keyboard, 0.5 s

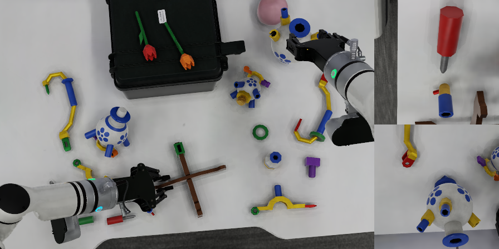R 222 783 379, -15 69 71, -99 -5 -16, 52. L -46 934 135, 70 68 21, -29 0 96, 17. Camera 977, 0 96 27, 100 0 0

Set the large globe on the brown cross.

R> d6 r4 w8 k1 q1 l2
